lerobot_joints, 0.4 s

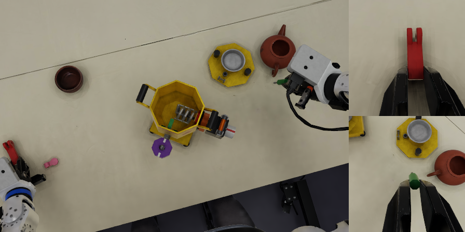R joints -72 -97 67 -3 66 36 41, 303 -235 139, 44 40 -80, 72 -70 4, 10. L joints -38 86 -84 7 -107 -22 8, 290 361 13, 78 20 -60, 25 -97 0, 15. Camera 139 34 833, 21 -5 -98, -22 -97 0
{"right_j1.pos": -71.5, "right_j2.pos": -96.9, "right_j3.pos": 67.0, "right_j4.pos": -3.2, "right_j5.pos": 65.6, "right_j6.pos": 35.8, "right_j7.pos": 41.0, "right_grip.pos": 13, "left_j1.pos": -38.1, "left_j2.pos": 86.1, "left_j3.pos": -84.5, "left_j4.pos": 7.2, "left_j5.pos": -107.1, "left_j6.pos": -21.8, "left_j7.pos": 8.4, "left_grip.pos": 19}

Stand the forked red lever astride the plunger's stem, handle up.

{"right_j1.pos": -67.7, "right_j2.pos": -115.2, "right_j3.pos": 67.7, "right_j4.pos": -28.3, "right_j5.pos": 65.0, "right_j6.pos": 7.6, "right_j7.pos": 28.0, "right_grip.pos": 0, "left_j1.pos": -39.1, "left_j2.pos": 97.2, "left_j3.pos": -85.8, "left_j4.pos": -4.4, "left_j5.pos": -90.9, "left_j6.pos": -24.6, "left_j7.pos": 15.0, "left_grip.pos": 0}
